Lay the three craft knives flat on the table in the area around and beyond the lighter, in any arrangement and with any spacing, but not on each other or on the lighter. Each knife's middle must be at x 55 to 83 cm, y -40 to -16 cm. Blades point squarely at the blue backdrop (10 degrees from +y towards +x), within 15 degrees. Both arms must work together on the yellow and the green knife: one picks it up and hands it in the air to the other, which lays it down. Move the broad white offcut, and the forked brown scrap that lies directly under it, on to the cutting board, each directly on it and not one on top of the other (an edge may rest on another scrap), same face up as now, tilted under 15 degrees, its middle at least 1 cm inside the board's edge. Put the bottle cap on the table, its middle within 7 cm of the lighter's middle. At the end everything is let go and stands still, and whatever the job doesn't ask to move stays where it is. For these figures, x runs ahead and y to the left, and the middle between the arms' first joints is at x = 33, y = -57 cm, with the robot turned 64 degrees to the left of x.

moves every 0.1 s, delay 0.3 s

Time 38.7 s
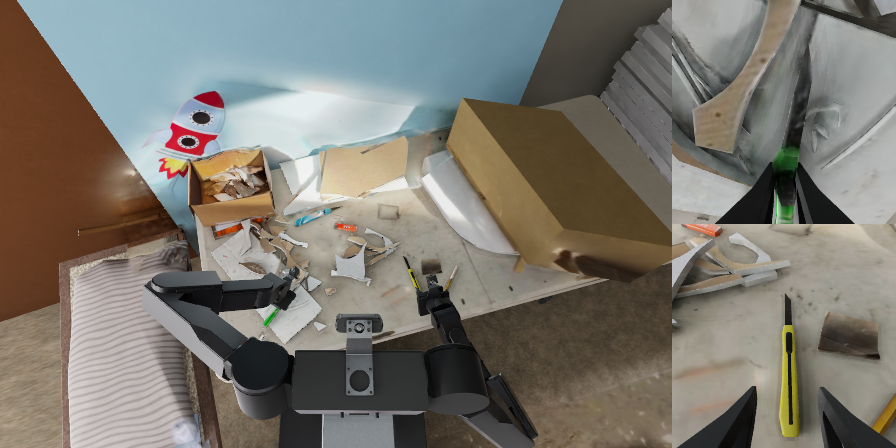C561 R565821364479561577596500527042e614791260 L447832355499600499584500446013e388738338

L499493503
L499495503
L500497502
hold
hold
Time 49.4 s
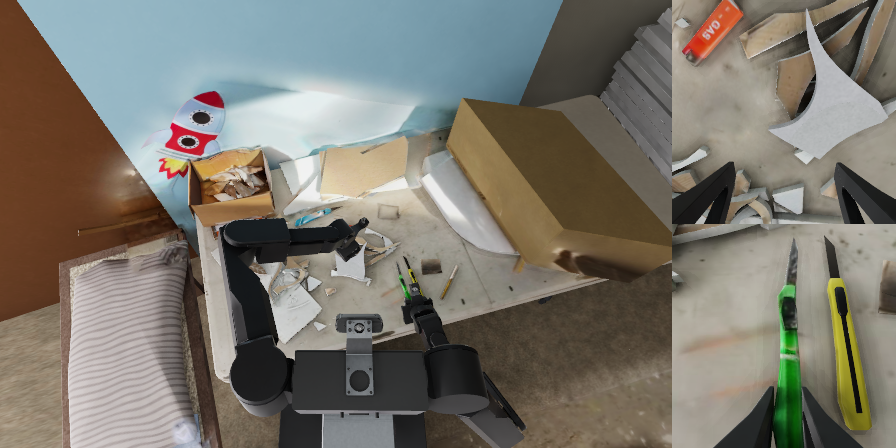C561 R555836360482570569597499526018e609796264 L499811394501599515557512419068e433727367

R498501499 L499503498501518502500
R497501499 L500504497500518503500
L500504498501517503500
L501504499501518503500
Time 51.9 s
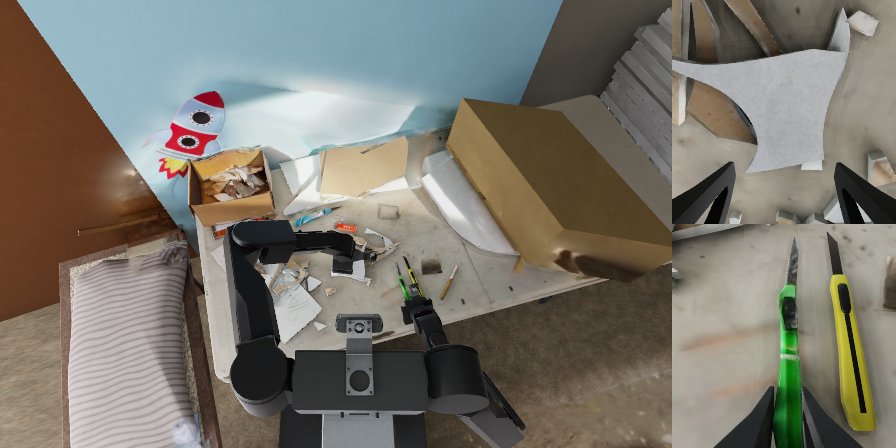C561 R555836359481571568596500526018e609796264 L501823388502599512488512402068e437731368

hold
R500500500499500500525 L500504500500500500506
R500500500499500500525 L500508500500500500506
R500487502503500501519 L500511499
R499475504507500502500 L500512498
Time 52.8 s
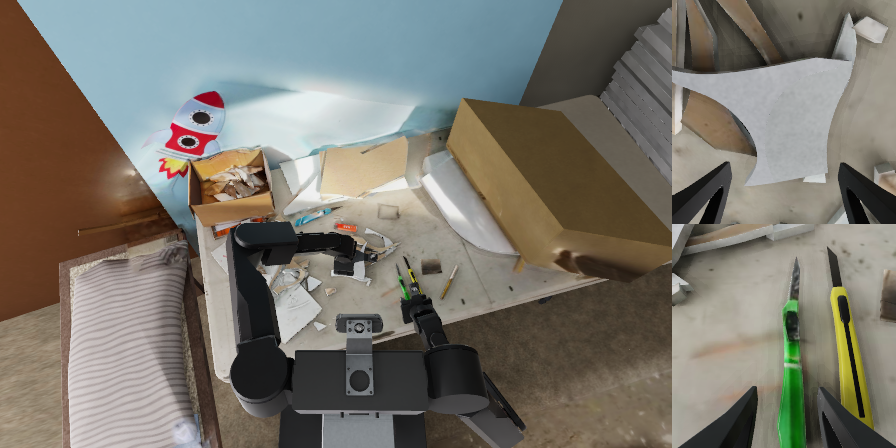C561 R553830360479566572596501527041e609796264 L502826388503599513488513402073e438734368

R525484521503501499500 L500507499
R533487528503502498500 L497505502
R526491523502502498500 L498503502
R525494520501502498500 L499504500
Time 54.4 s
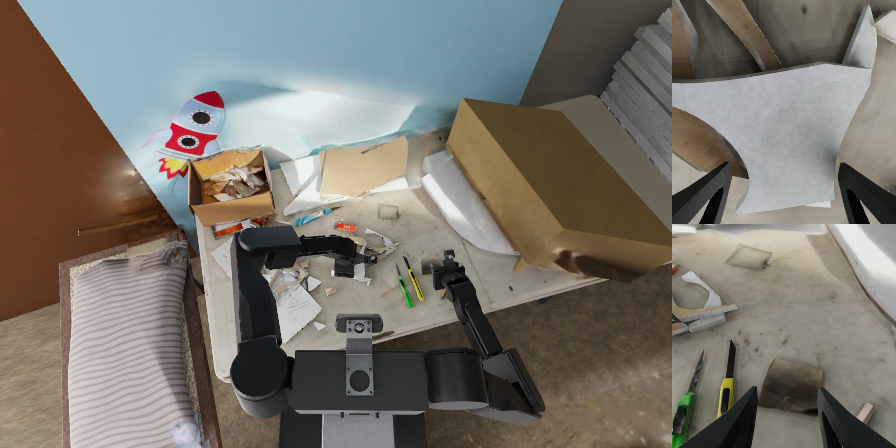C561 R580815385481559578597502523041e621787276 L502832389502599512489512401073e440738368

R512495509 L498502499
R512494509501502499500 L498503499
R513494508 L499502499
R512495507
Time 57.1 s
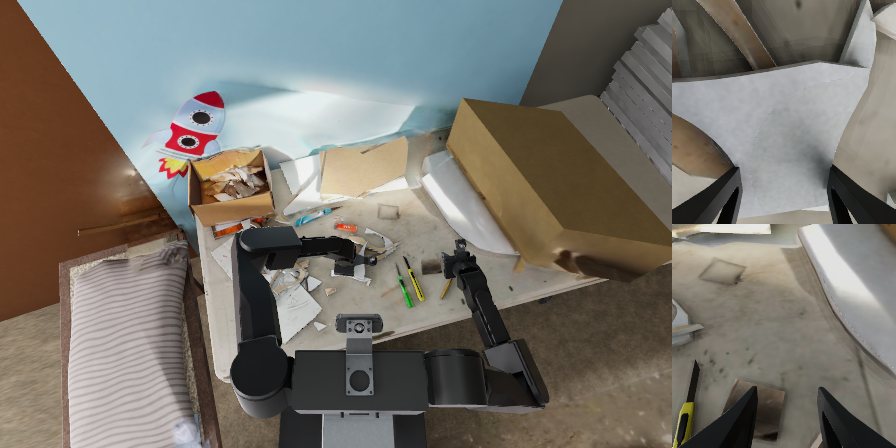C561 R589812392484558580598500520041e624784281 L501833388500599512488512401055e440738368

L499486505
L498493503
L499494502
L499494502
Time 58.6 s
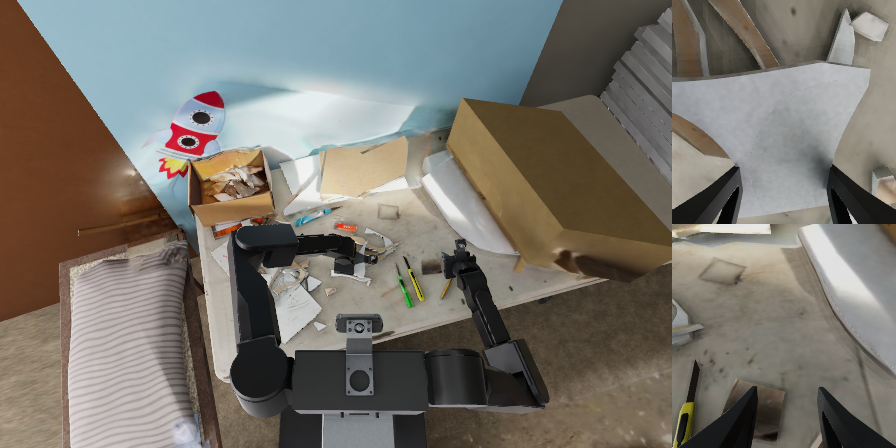C561 R589812392484558580598500520041e624784281 L501827387501599511487512401054e436735367

L475492476498512501490
L475493476498512501490
L473493475498513501490
L474494478499512502490e474497489
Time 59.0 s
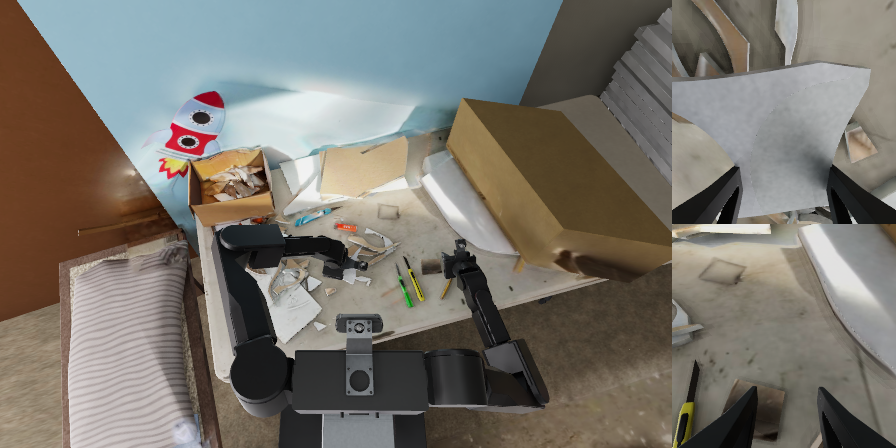C561 R589812392484558580598500520041e624784281 L491822380502600509475510404054e427730365

L474495478499511502490e473500487
L476496476498511500490
L477500474497510500490
L475501475498509501490
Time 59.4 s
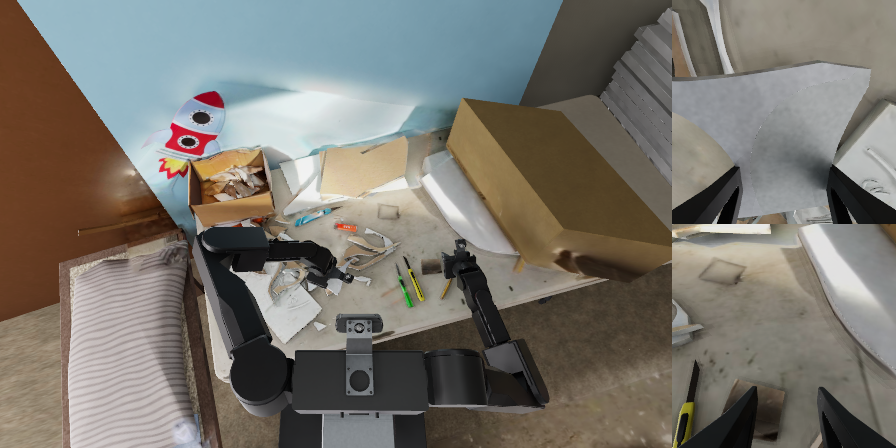C561 R589812392484558580598500520041e624784281 L480819373501600508459508409054e417727361

L473503475498510501490
L472502475498509501490e474504483
L472505476498509502490e475508482
L474510475498510500490
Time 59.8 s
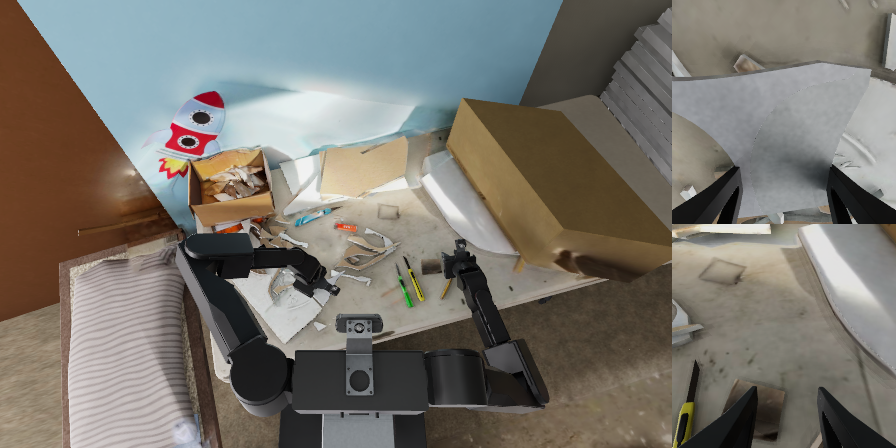C561 R589812392484558580598500520041e624784281 L471819363502600505446505416054e408726356

L476513472496510500490
L476514473496509501490
L479516477497510502490
L482517476496508502490
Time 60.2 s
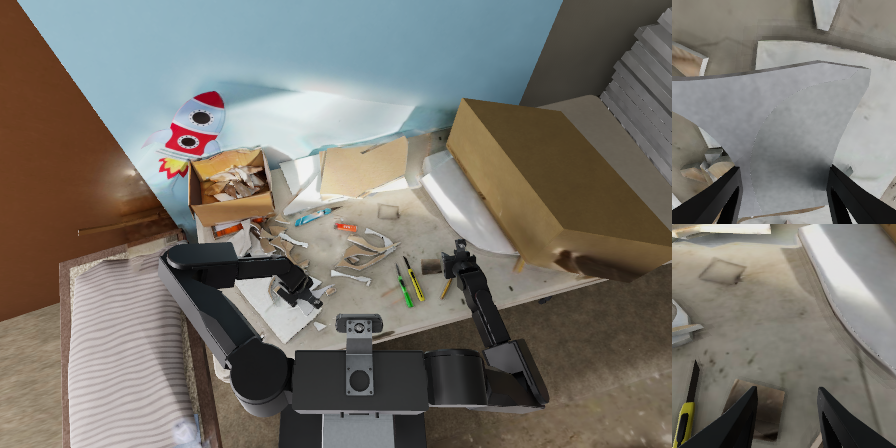C561 R589812392484558580598500520041e624784281 L460820356501600503435503424054e399727350

L486514481497506501490e490514488
L491514487498503501490e492516491
L498515492
L500514497
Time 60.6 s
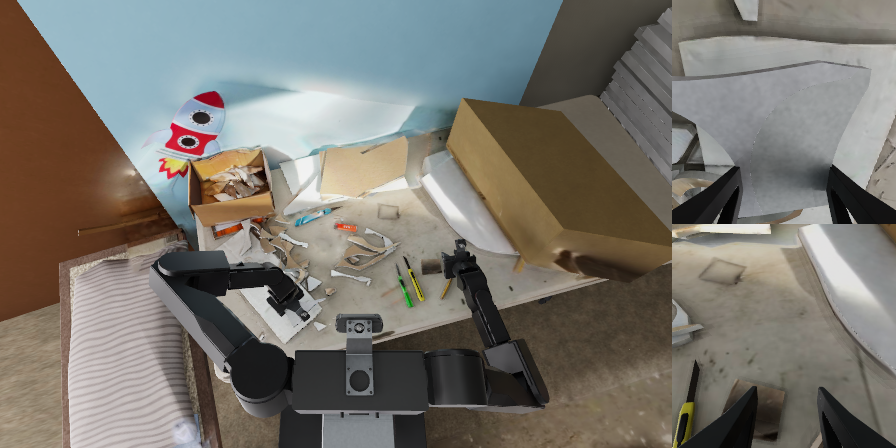C561 R589812392484558580598500520041e624784281 L452825350499600501426500432054e395729346

L499513498
L499513498
L498513499
L498514498
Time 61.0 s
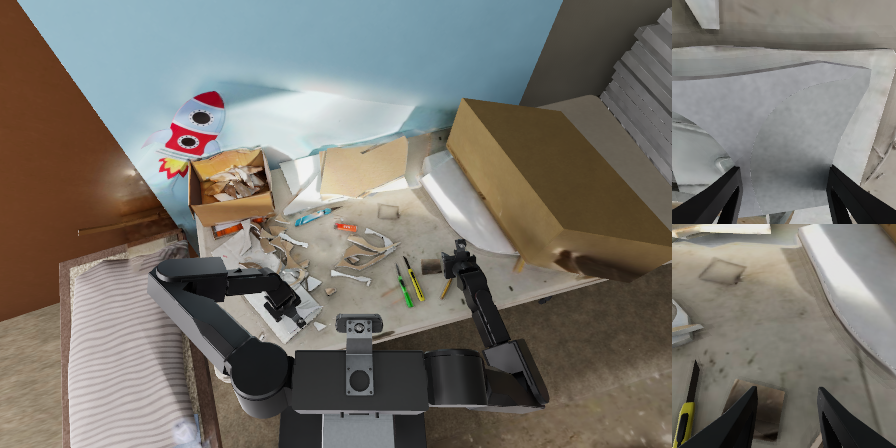C561 R589812392484558580598500520041e624784281 L451828347500600500426500433054e393733344

L499513499
L499510499
L500508499
L499507499
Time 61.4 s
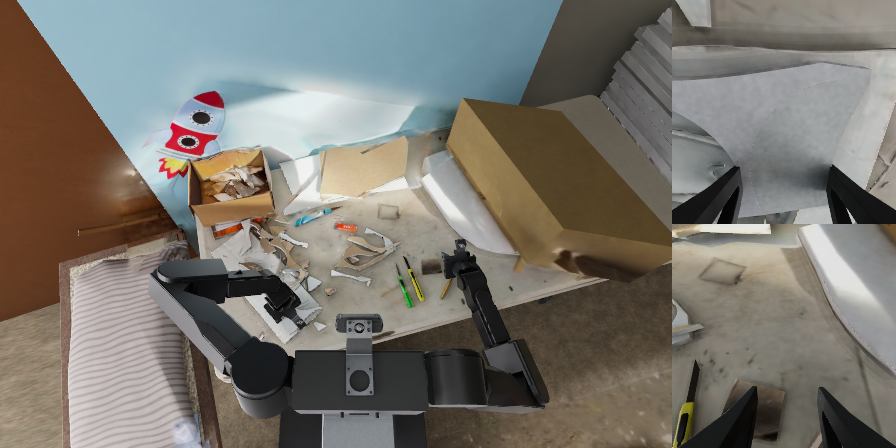C561 R589812392484558580598500520041e624784281 L451831347500600500426500433054e393734344

L499506499
L499506499
L499506499
L499505499
L499503499
hold
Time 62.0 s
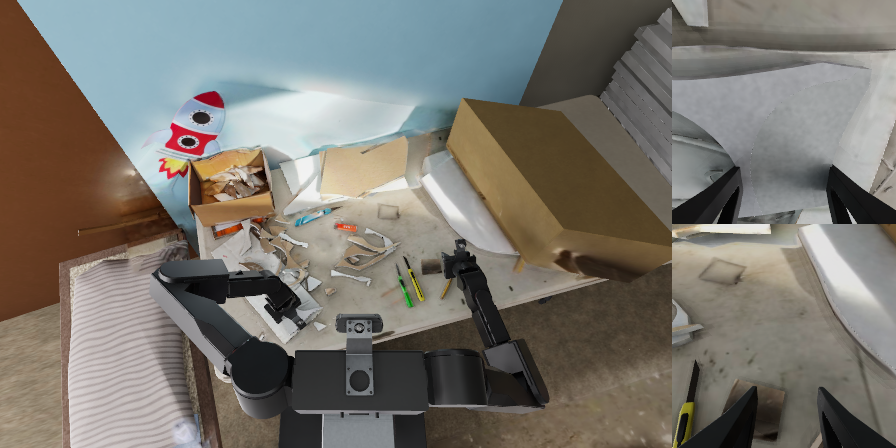C561 R589812392484558580598500520041e624784281 L451832347500600500426500433054e393735344

hold
hold
L500500500500500500518
L500500500500500500518
L500500500500500500514
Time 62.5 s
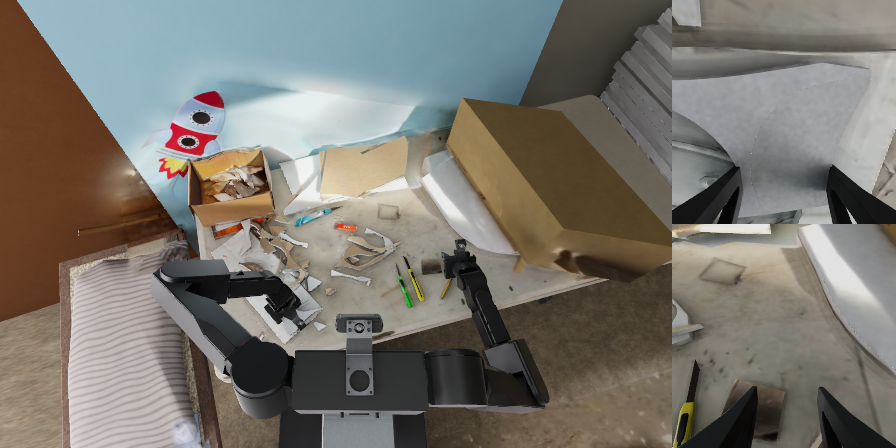C561 R589812392484558580598500520041e624784281 L451832347499600500426499433054e394736344

hold
hold
hold
hold
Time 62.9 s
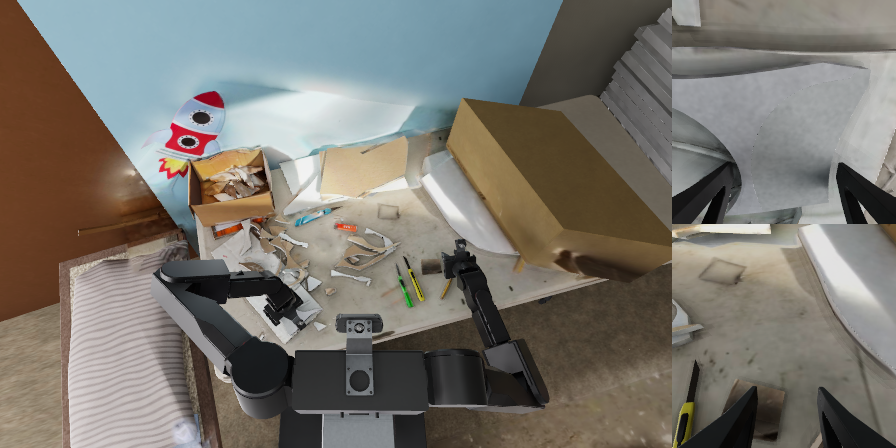C561 R589812392484558580598500520041e624784281 L451833347499600500426499433071e394735344

L500489502
L501477505
L502463506
L502454507
L514468510502494497492
L527485517503487496492
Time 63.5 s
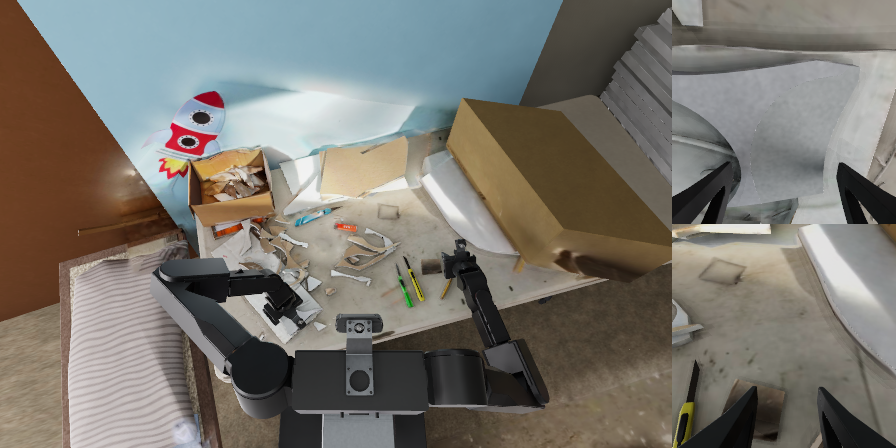C561 R589812392484558580598500520041e624784281 L451827347498600498426497432071e394733345

L524495515502491497495
L524498516502491497491
L526498518502485497491
L523499515501490497495
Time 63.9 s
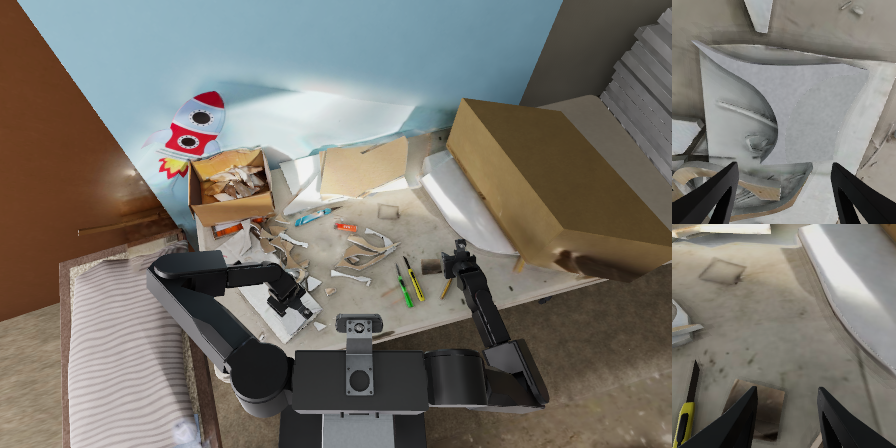C561 R589812392484558580598500520041e624784281 L458819351502600501433501425063e395728346

L525499514501490497492
L527499517501484497491
L523499514501490498495
L524498514501491497491
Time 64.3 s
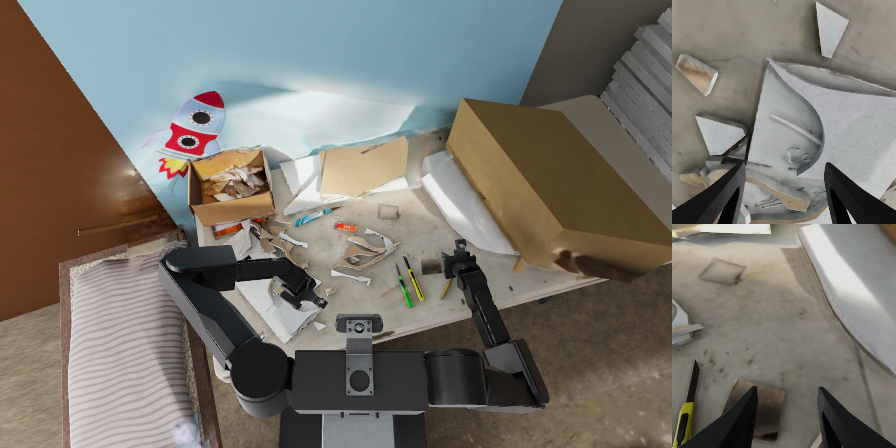C561 R589812392484558580598500520041e624784281 L467819357505600503449505414051e400730351

L527498517501485497492
L523499514501489497495
L526498513501491497491
L526498517501485497491
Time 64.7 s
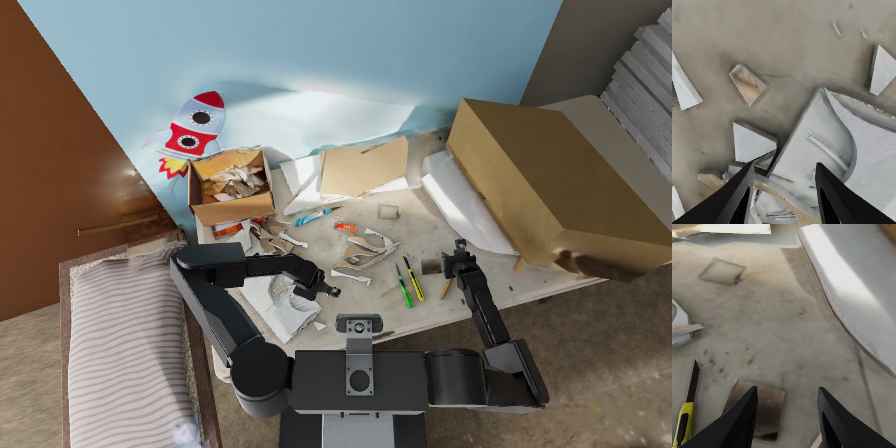C561 R589812392484558580598500520041e624784281 L477819363507600506466508406036e406733354

L523499514501489497495
L525499513500490497500
L526499517500485497500
L524498515501490497500
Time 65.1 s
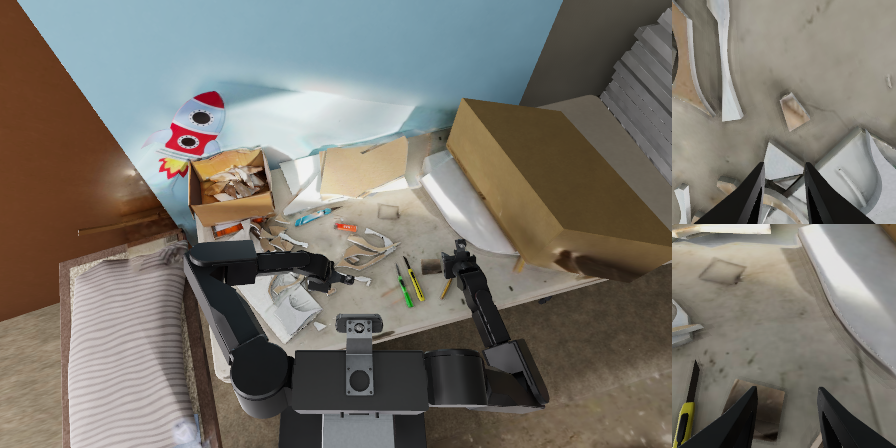C561 R589812392484558580598500520041e624784281 L488818368510599510480511403027e412737357

L525498512501490497500
L526499516501485497500
L523499513500489497500
L526499512500490497500
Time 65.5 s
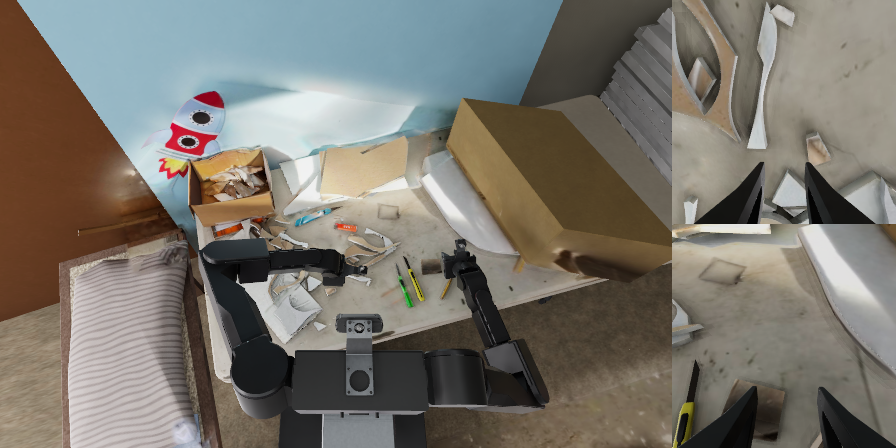C561 R589812392484558580598500520041e624784281 L496818374511599513498514401027e419741360

L526499517500485497500
L523499513500489497500
L526499512500490497500
L526500518500485497500
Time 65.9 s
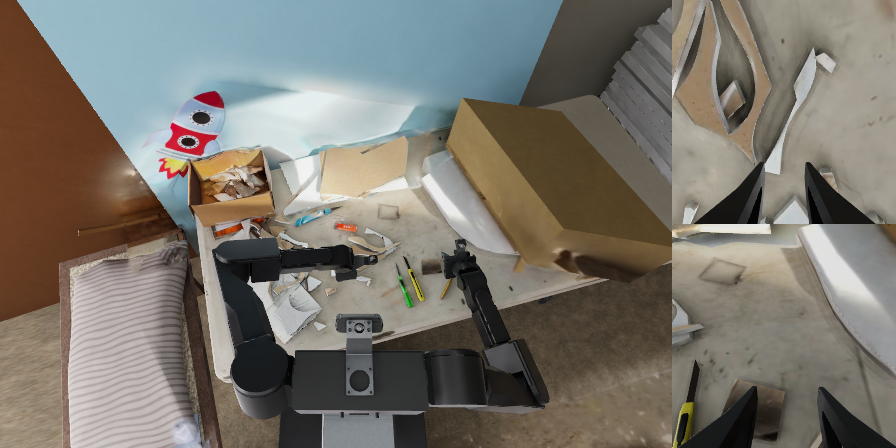C561 R589812392484558580598500520041e624784281 L506819381512598517518515403027e426745362

L522500514500489497500
L522499510500491497500
L518499512500489498500
L518500514500489498500e521500504
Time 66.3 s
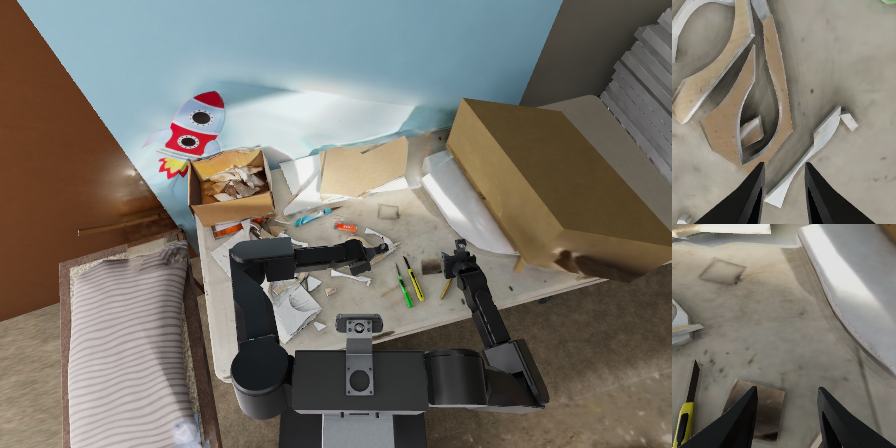C561 R589812392484558580598500520041e624784281 L517818385513597520532515406027e436749364

L517499509500493498500e518498504
L506503507500497500500
L498507506
L496509504
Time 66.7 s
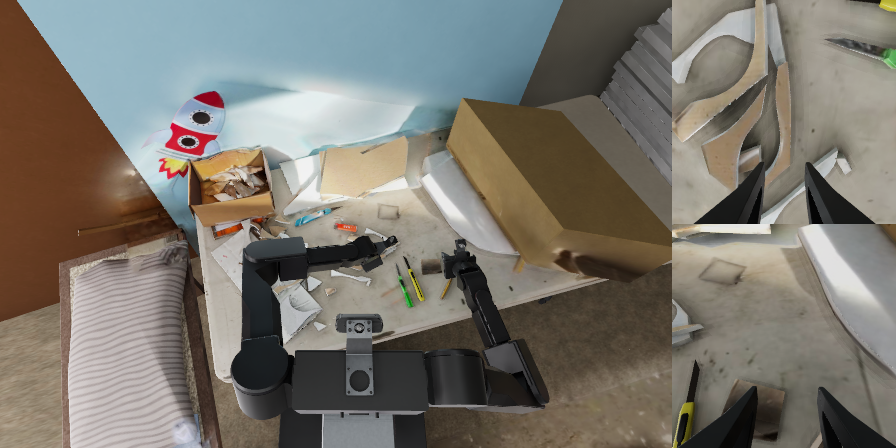C561 R589812392484558580598500520041e624784281 L524819389513597522544514411027e442751365

L497509502
L498509500
L499508500
L500508500
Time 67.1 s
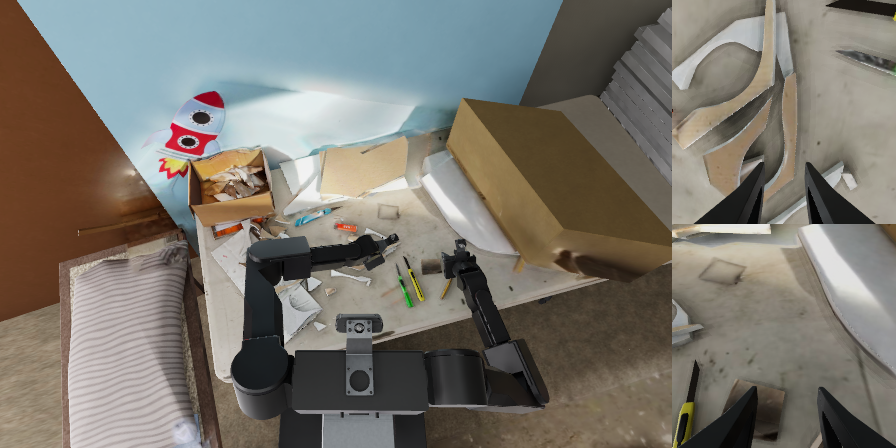C561 R589812392484558580598500520041e624784281 L524821391513597523546515413027e444752365

L499507500
L499504500
hold
hold
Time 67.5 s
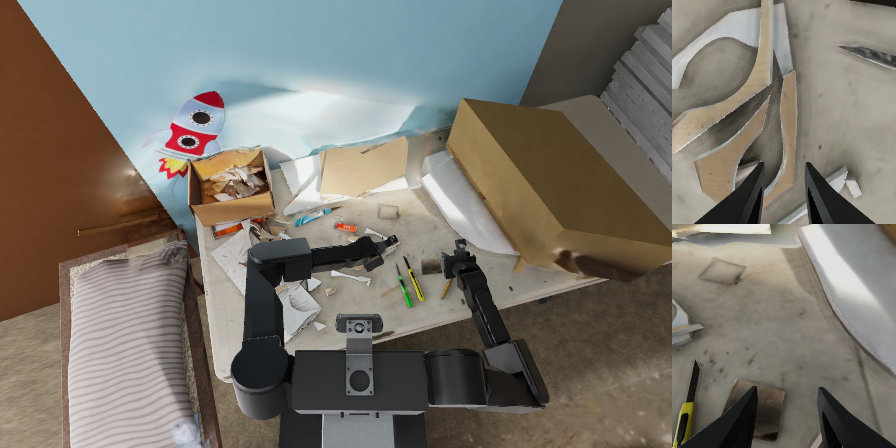C561 R589812392484558580598500520041e624784281 L523824391513597522546514413027e445753365

hold
L499508499
L498515499
L496516498
L497514499501500501500
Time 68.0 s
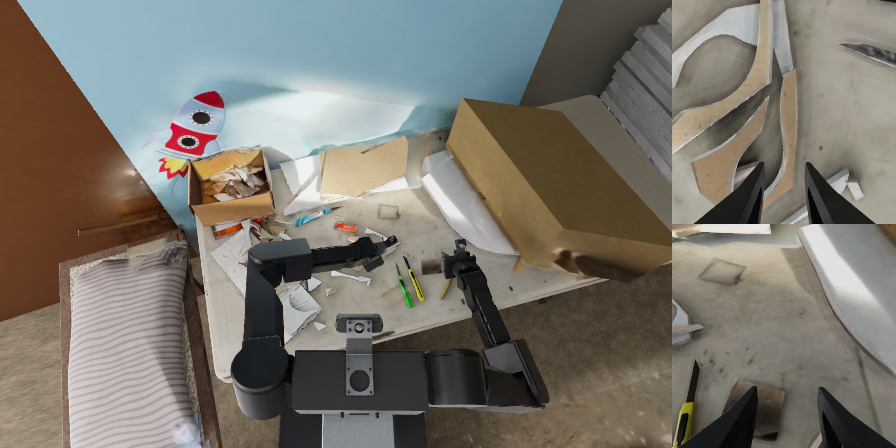C561 R589812392484558580598500520041e624784281 L524825391513597522546514413027e445754364

L499509501
L499509500
L499509500
L499505501
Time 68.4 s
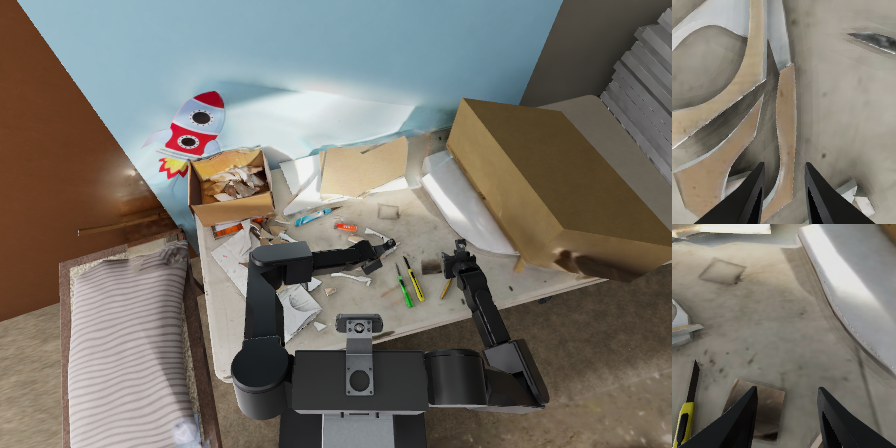C561 R589812392484558580598500520041e624784281 L523831391513596523546515413027e445756363

L499505500
L500506500
L499509500
L499506500
